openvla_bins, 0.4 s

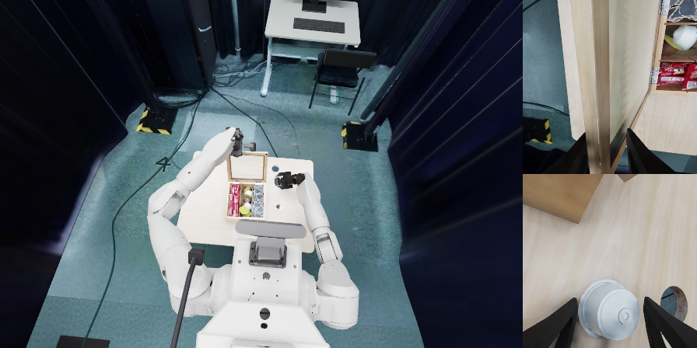R 104 45 1571, -63 9 77, -13 -99 2, 57. L -133 -111 1359, -1 35 94, -4 94 -35, 32. Camera 1446, 2 -45 -89

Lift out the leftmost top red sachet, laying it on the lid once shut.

134 120 113 130 127 126 193 128 128 128 128 128 128 89
